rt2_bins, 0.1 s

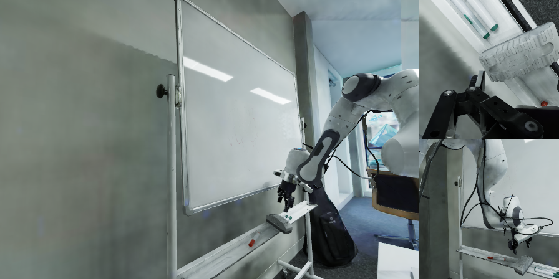R 544 -299 134, 36 -9 -93, -65 69 -32, 88. Camera 118 689 439, 70 -71 8, -71 -70 -3

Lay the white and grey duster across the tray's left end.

0 128 128 128 141 125 94 1
